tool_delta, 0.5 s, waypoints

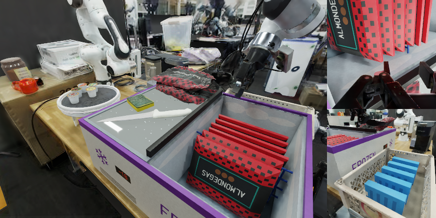R 272 246 540, -48 79 -38, -55 -61 -56, 49. Camera 553, -1 50 87, 100 1 0

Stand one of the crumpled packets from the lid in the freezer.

R398405419451496513499
